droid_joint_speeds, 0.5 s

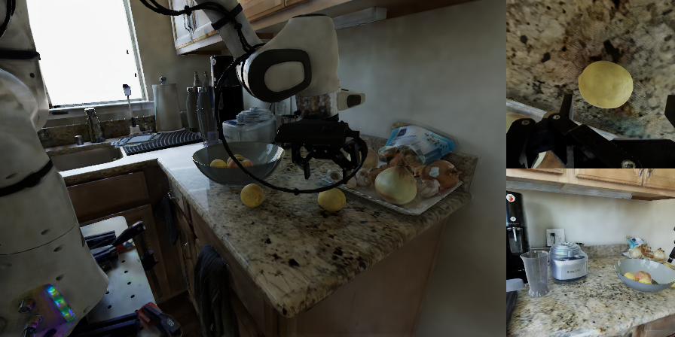R joints -6 10 -6 -136 15 159 -47, 547 -120 86, 22 1 -97, -37 93 -8, 88. Camera 105 -472 333, 51 78 -36, 82 -57 -5

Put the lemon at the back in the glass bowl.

[-0.05, 0.25, 0.08, 0.09, 0.10, 0.15, -0.08, 0.00]
